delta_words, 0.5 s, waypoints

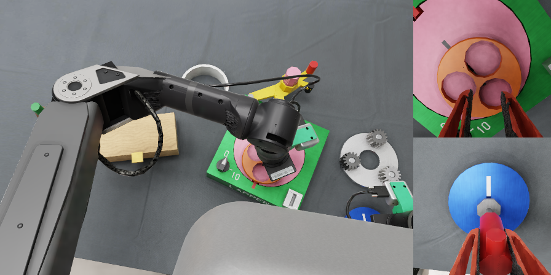R 361 703 27, 0 100 0, 100 0 3, 22. L 134 677 179, 18 98 6, 35 0 -94, 24. Camera 787, 0 95 32, 100 0 0

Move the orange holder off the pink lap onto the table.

R right 0 close 12 L left 7 down 5 away 4 tipleft 1 close 1
